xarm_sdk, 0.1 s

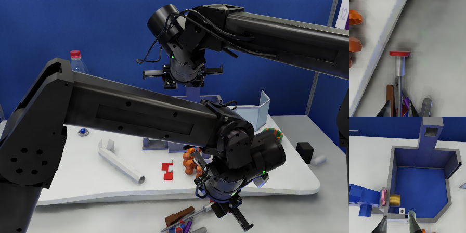R 407 -29 217, 77 1 -63, 2 -100 1, 19. L 211 -81 32, 49 -2 -87, -78 -46 -43, 19. Camera -209 29 465, 88 -6 -48, -7 -100 0
right.set_servo_cartesian([407.4, -29.0, 216.9, 178.9, -50.8, 1.8])
right.set_gripper_position(185)
left.set_servo_cartesian([210.8, -81.0, 31.9, -153.9, -13.8, -66.0])
left.set_gripper_position(185)

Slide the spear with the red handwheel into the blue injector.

right.set_servo_cartesian([408.3, -28.9, 219.0, 179.3, -51.2, 1.3])
right.set_gripper_position(190)
left.set_servo_cartesian([217.7, -86.2, 25.9, -150.1, -10.5, -65.4])
left.set_gripper_position(180)
